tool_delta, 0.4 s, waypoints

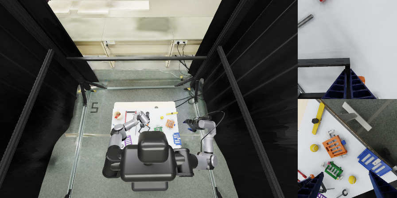R 392 1230 262, -29 93 22, 63 36 -69, 81. L -36 1392 307, 0 100 0, 53 0 85, 8. Camera 1440, 1 91 42, 100 -1 0

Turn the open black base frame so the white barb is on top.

R500500500500500500499 L493496501499500534492
